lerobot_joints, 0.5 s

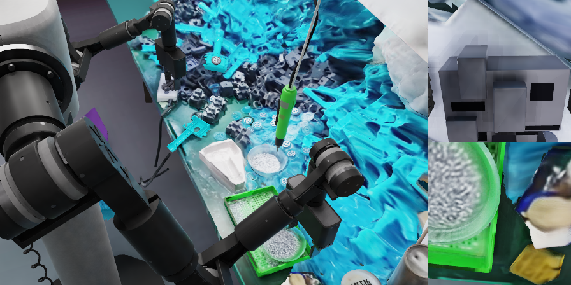R joints -70 75 100 -107 14 130 -7, 480 -427 124, 0 1 -100, 2 -100 -1, 80. L joints -102 -87 118 -109 -9 117 -39, 462 354 49, 1 0 -100, 13 -99 0, 56. Camera 28 -897 1026, 31 65 -69, 90 -43 0
{"right_j1.pos": -69.6, "right_j2.pos": 74.5, "right_j3.pos": 99.9, "right_j4.pos": -107.3, "right_j5.pos": 14.3, "right_j6.pos": 129.6, "right_j7.pos": -6.9, "right_grip.pos": 100, "left_j1.pos": -101.8, "left_j2.pos": -87.5, "left_j3.pos": 118.0, "left_j4.pos": -108.6, "left_j5.pos": -8.6, "left_j6.pos": 117.1, "left_j7.pos": -38.8, "left_grip.pos": 70}

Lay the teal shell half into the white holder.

{"right_j1.pos": -69.6, "right_j2.pos": 74.5, "right_j3.pos": 99.9, "right_j4.pos": -107.3, "right_j5.pos": 14.3, "right_j6.pos": 129.6, "right_j7.pos": -6.9, "right_grip.pos": 100, "left_j1.pos": -104.2, "left_j2.pos": -89.8, "left_j3.pos": 118.1, "left_j4.pos": -112.1, "left_j5.pos": -8.0, "left_j6.pos": 123.8, "left_j7.pos": -39.6, "left_grip.pos": 70}
